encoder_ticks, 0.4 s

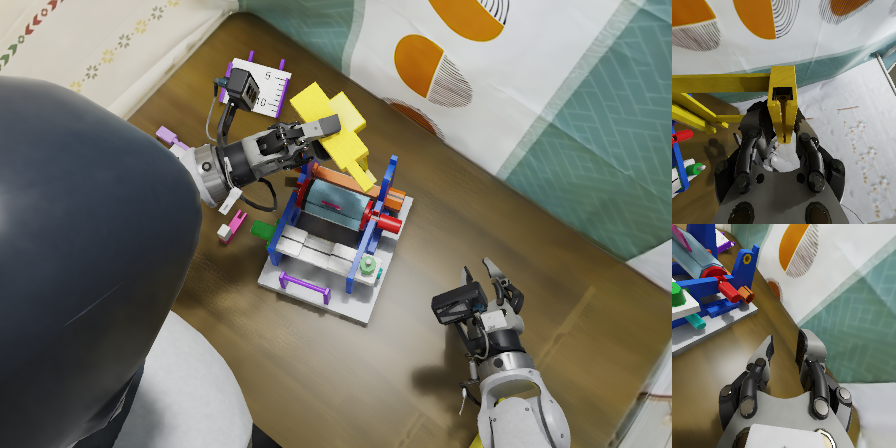R joints -52 -18 19 -98 -58 3 -23, 454 -231 152, 73 64 -23, 66 -59 47, 31. L joints 59 -46 -32 -121 -31 -3 25, 443 22 348, 79 -59 14, -19 -3 98, 22. Camera 113 -203 1105, 28 19 -94, 55 -83 0
1460,1848,2262,932,1383,2084,1787,31,2715,1529,1683,671,1697,2014,2335,22

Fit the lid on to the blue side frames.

1459,1848,2263,934,1382,2083,1786,31,2734,1389,1695,685,1718,2145,2556,0
